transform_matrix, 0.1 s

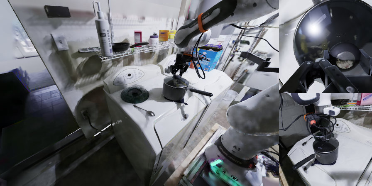R 451 -152 169, -1 1 -100, 33 94 1, 54. Camera 79 477 499, 65 -49 -58, -59 -81 1
matrix: -0.945 0.327 -0.013 0.451 0.327 0.945 0.010 -0.152 0.016 0.005 -1.000 0.169; gripper: 0.054

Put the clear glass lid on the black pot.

matrix: -0.944 0.330 -0.002 0.449 0.330 0.944 -0.006 -0.153 -0.001 -0.007 -1.000 0.166; gripper: 0.014
